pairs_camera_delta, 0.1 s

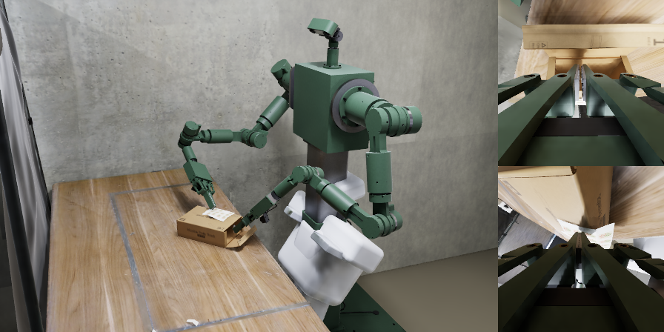R -143 150 1936, 39 71 -58, 65 24 72, 0. L -41 230 1857, -62 59 52, -44 29 -85, 3. Camera 897, 0 -94 -34

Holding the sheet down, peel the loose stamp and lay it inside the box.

R: position x=+0 y=+0 z=+0 | L: position x=-10 y=+7 z=+3 rotation rx=+2.4 ry=-1.2 rz=+3.3 grip=-3
